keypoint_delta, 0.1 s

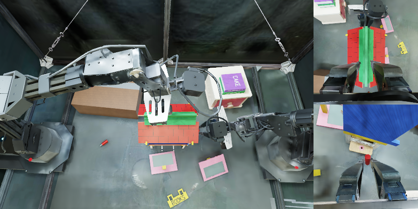R 162 728 225, -73 68 8, -17 -30 94, 11. L 19 499 217, 31 95 0, 1 0 -100, 19. Camera 792, -1 91 42, 100 1 0

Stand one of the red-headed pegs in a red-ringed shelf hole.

R499510499468454483474468465 L500500500500500495500500504
